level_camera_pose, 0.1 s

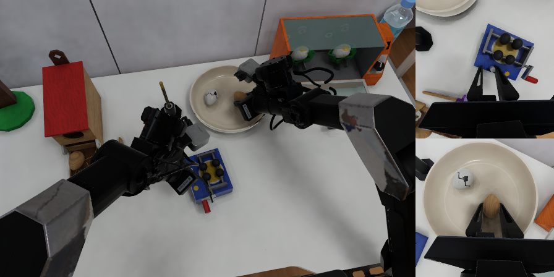R 91 650 444, -45 71 55, 77 0 64, 33. L -45 622 239, 36 88 30, 64 0 -77, 27. Camera 673, 0 89 45, 100 0 0
R523662361455571555577500564033 L489655310536588530564500423027

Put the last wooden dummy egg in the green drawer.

R523662361455570555577500564026 L489655309537588530563500422028
